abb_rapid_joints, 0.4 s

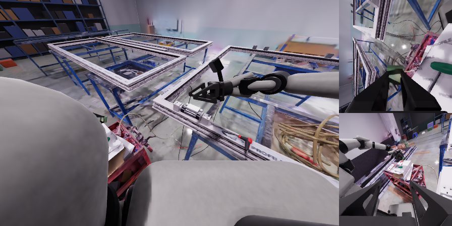R joints -75 76 -79 -120 85 8 -60, 372 -32 443, -12 98 -16, 89 3 -45, 68. L joints -65 91 -88 -82 -13 -53 1, 379 397 292, 55 -55 -63, -68 15 -72, 22. Torso joints 593. Base. Camera 65 61 661, 70 0 -72, 0 -100 0
T_ROB_R: MoveAbsJ [-75.3,76.1,-78.9,-119.9,85.3,7.6,-59.7], vmax, fine, tool0;
T_ROB_R: g_MoveTo 67.7;
T_ROB_L: MoveAbsJ [-65.4,91.0,-87.7,-81.7,-13.3,-53.3,1.5], vmax, fine, tool0;
T_ROB_L: g_MoveTo 22.2;
Set_torso [592.5];
Set_base [0.0,0.0,0.0];

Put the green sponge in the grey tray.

T_ROB_R: MoveAbsJ [-75.3,76.0,-78.9,-119.9,85.3,7.6,-59.7], vmax, fine, tool0;
T_ROB_R: g_MoveTo 67.6;
T_ROB_L: MoveAbsJ [-62.3,102.0,-86.7,-70.7,-24.1,-49.0,4.8], vmax, fine, tool0;
T_ROB_L: g_MoveTo 0.0;
Set_base [0.0,0.1,0.1];
